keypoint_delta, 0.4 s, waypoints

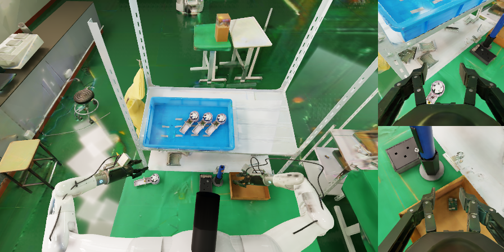R 314 1234 556, -55 75 37, 56 0 83, 44. L -257 1037 550, 61 54 57, 71 -6 -70, 59. Camera 1335, 0 78 63, 100 -1 0

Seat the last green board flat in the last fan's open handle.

R495502525538534466540534476 L442621507479530501463524497
